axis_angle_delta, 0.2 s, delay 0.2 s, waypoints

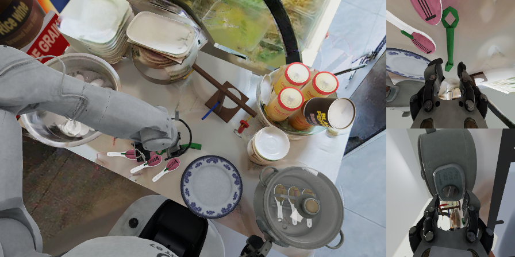R 227 -247 85, 95 -27 -13, -10 12 -99, 56. L 364 142 61, 11 -14 -98, 76 65 0, 32. Camera 240 13 891, 23 13 -96, 49 -87 0

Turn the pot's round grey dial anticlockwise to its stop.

right position: 1.2 -0.4 0.0; rotation: 0.57 -0.63 -0.52 0.7; gripper: 5.6
left position: 0.0 0.0 0.0; rotation: 0.06 0.22 -0.97 0.2; gripper: 3.2
